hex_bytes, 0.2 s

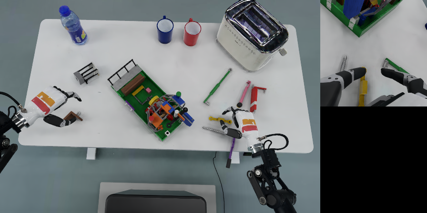R 240 929 239, -68 61 41, 18 -41 89, 22, tips -8 110 204, -9 155 207, -16 119 145, -37 123 145, -55 128 144. L -290 799 233, 55 83 -4, 39 -22 89, 63, tips -16 104 186, -13 192 188, 1 134 131, 21 141 129, 39 150 128. Camera 1023, 0 96 29, 100 0 0

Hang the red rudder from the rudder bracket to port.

7718547B78A27076ABBCD800800800800800800800800800800800800800800800800800800800800800494800800800800800800800800800800800800800800800
